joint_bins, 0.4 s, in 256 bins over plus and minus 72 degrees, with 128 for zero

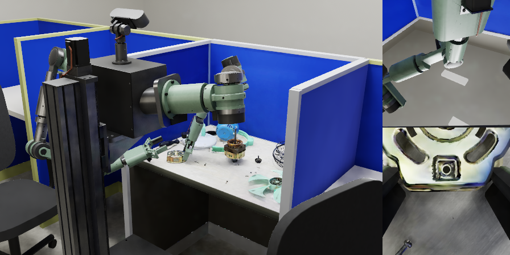R joints -7 108 -17 -25 128 63 -86, 422 122 23, -20 29 -94, 75 66 5, 57. L joints 110 110 -83 -79 -149 55 -10, 308 144 119, 76 -54 37, 54 83 10, 75. Camera -1035 -1150 871, 72 61 -34, 65 -76 0

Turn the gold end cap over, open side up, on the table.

130 127 128 126 128 128 129 160 128 128 128 128 128 128 128 255
